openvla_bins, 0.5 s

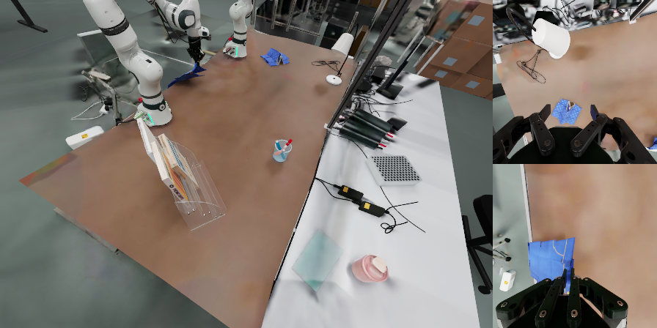R -335 -685 1297, -9 58 81, 87 44 -22, 12. L 494 -1054 1287, -5 55 83, -63 63 -46, 85. Camera 869, 9 -58 -81

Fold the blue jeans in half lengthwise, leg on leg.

171 166 133 129 128 128 1 128 128 128 128 128 128 255
